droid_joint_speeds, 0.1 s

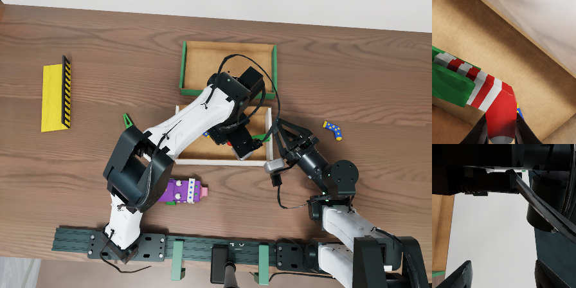R joints 6 75 9 70 -39 -90, 299 -118 206, 72 69 5, -6 -1 100, 45. L joints -39 118 96 -69 2 102, 304 6 105, -2 -2 -100, -65 76 0, 18. Camera 10 23 925, 31 1 -95, 6 -100 1

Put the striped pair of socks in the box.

[-0.03, 0.02, -0.01, 0.03, -0.03, 0.00, 0.50, 0.00, 0.09, -0.25, 0.34, 0.00, -0.01, 1.00]
